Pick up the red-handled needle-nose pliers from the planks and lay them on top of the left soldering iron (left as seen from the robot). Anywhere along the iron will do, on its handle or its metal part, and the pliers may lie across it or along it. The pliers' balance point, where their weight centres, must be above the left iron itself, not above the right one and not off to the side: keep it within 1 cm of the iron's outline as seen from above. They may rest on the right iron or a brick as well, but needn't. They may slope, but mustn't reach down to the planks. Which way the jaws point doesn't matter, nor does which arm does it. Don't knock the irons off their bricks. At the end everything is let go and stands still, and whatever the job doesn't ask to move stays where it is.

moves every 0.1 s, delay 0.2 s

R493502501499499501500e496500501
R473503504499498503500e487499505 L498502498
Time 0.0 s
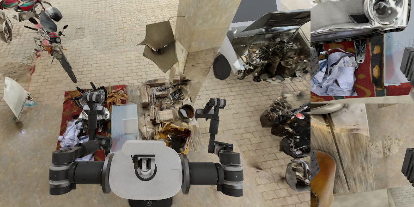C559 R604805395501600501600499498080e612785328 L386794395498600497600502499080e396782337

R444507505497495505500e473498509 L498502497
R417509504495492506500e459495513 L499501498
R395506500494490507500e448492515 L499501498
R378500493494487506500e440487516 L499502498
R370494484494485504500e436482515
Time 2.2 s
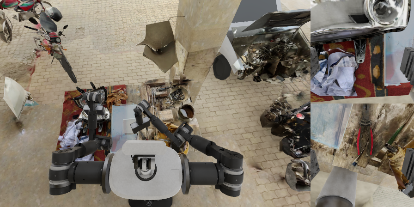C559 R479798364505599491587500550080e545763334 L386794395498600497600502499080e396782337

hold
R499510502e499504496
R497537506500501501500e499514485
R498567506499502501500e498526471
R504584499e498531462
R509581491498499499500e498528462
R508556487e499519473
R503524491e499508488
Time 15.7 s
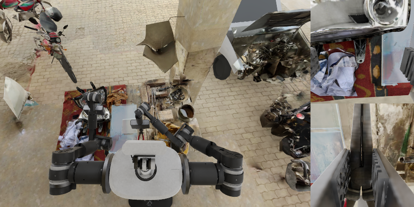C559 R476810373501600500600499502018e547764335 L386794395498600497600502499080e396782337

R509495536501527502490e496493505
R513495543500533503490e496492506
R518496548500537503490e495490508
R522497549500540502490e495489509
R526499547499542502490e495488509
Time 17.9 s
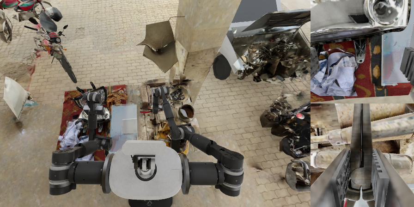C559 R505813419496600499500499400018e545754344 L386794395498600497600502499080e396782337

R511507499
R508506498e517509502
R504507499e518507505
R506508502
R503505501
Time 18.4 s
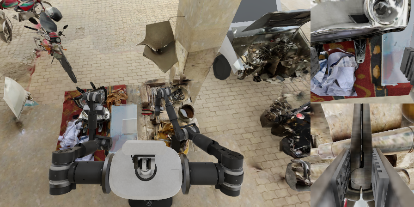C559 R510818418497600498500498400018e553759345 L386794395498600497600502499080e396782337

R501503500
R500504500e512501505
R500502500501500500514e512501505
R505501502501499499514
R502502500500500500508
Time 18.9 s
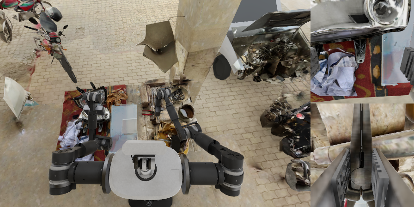C559 R509819418496600499499499400021e556760346 L386794395498600497600502499080e396782337

hold
hold
hold
R500494500
R500488500
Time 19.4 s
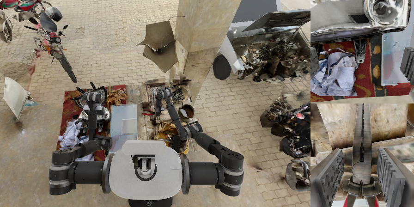C559 R510820418497600500500500400032e558760347 L386794395498600497600502499080e396782337

R500486500500500500538
R499485500500500500538e508494508
R499491501500500500522e508496507
R503497503
hold
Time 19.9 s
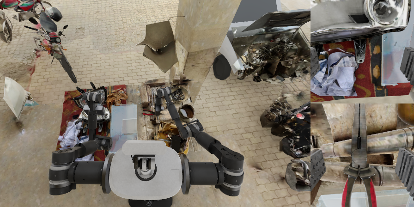C559 R509813418496600500500500400070e559758349 L386794395498600497600502499080e396782337

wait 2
R500478502e499493505
R501436502e496478514
R500426502e496474516
R499459503e497485509
R499488503
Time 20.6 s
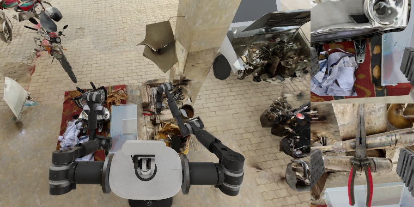C559 R511794419497600500499500400070e559754352 L386794395498600497600502499080e396782337

hold
hold
hold
hold
hold
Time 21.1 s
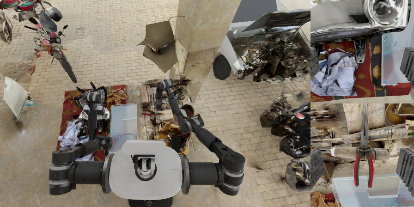C559 R511791419497600500499500400070e559750354 L386794395498600497600502499080e396782337

hold
hold
hold
hold
hold
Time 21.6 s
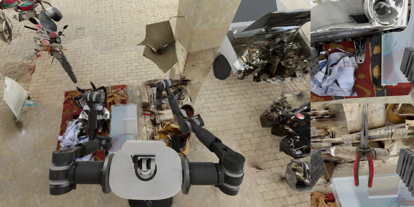C559 R511791419497600500499500400070e559750354 L386794395498600497600502499080e396782337

hold
hold
hold
hold
hold
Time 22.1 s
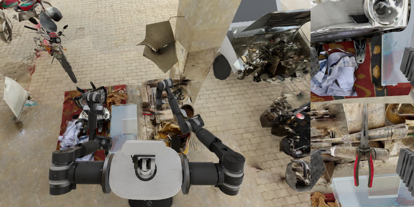C559 R511791419497600500499500400070e559750354 L386794395498600497600502499080e396782337

done
